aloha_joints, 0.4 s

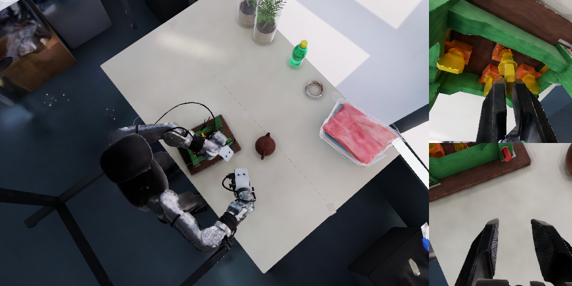R joints -63 -95 79 -4 64 12 46, 277 -205 101, 32 56 -76, 86 -50 -1, 33. L joints -113 -13 -116 54 -59 74 -71, 269 -27 85, -6 21 -97, -97 -26 1, 7. Camera 107 -282 1257, 15 21 -97, 79 -61 -1
[-1.974, -0.230, -2.028, 0.948, -1.030, 1.291, -1.245, 0.08, -1.098, -1.653, 1.377, -0.072, 1.114, 0.216, 0.797, 0.40]

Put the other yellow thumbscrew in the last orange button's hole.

[-1.954, -0.215, -2.006, 0.920, -1.035, 1.303, -1.191, 0.00, -1.098, -1.653, 1.377, -0.072, 1.114, 0.216, 0.797, 0.40]
